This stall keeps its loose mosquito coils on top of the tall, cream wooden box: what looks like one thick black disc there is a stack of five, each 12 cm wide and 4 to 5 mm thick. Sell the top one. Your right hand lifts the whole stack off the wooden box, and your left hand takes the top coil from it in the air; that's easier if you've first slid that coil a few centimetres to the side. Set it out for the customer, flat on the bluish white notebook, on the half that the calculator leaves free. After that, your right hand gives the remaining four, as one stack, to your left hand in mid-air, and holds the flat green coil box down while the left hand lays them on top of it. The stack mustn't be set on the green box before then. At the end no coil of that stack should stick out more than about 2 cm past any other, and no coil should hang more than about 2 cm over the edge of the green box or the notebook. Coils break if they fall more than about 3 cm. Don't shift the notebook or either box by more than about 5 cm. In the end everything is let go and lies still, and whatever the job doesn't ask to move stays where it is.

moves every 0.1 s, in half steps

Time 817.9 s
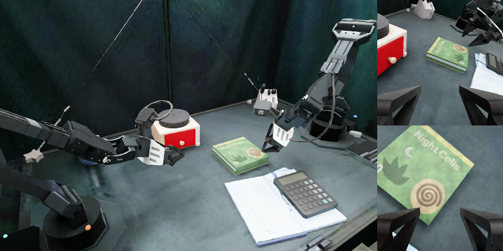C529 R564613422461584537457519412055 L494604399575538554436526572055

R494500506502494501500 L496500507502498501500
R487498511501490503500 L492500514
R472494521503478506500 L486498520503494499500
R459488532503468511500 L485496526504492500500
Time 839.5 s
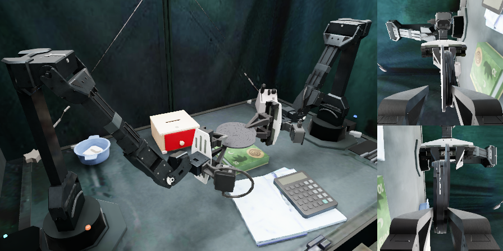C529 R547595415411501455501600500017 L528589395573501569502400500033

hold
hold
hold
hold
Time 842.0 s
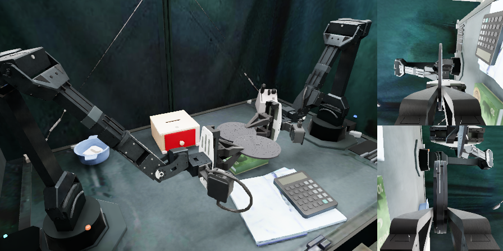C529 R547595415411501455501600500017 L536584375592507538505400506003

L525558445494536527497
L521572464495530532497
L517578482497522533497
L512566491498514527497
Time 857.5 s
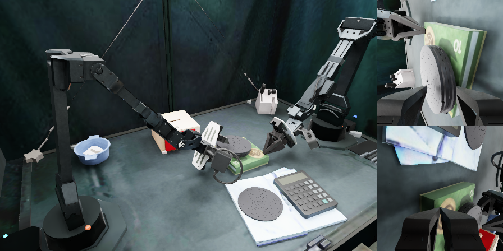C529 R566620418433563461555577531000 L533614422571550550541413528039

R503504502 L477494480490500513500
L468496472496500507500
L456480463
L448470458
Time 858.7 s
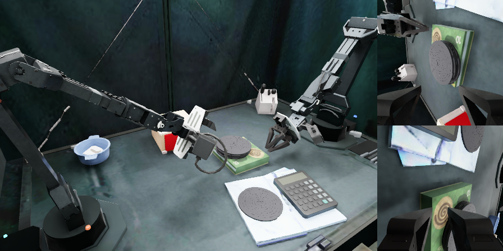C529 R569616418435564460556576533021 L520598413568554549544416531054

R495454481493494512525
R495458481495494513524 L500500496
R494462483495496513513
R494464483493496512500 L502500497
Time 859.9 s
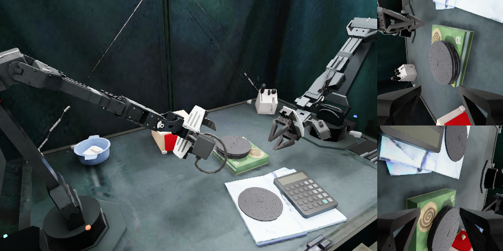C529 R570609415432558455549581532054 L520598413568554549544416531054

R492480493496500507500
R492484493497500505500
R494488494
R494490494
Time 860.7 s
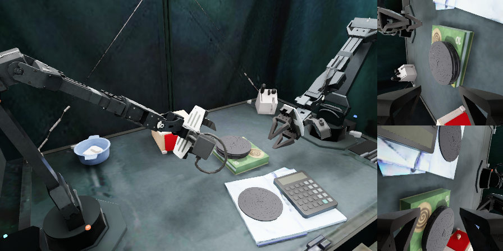C529 R569607414431556454546583531054 L520598413568554549544416531054

hold
hold
hold
hold
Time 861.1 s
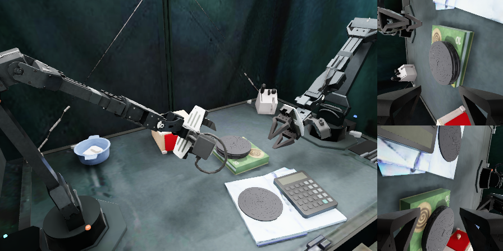C529 R569607414431556454547583531054 L520598413568554549544416531054

hold
hold
hold
hold
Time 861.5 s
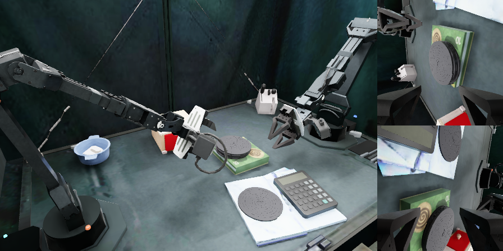C529 R569607414431556454547583531054 L520598413568554549544416531054

hold
hold
hold
hold
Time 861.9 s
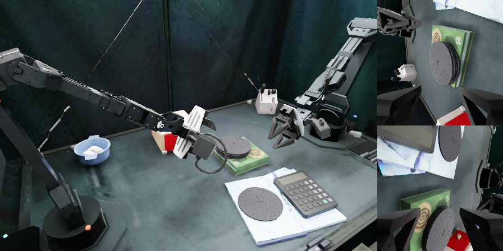C529 R569607414431556454547583531054 L520598413568554549544416531054

done
